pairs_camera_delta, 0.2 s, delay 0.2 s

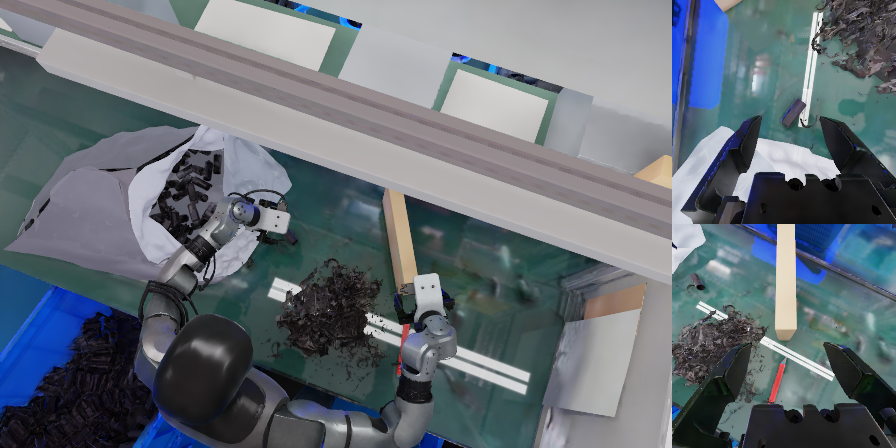R 176 151 995, -7 -35 93, 99 -11 4, 81. L -136 9 1149, 53 25 81, -24 96 -13, 66. Camera 1181, -1 -30 -95

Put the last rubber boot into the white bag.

R: position x=+0 y=+0 z=+0 rotation rx=+0.0 ry=+0.1 rz=+0.0 grip=+1 | L: position x=+5 y=+16 z=+59 rotation rx=+1.2 ry=-8.0 rz=-2.5 grip=+6
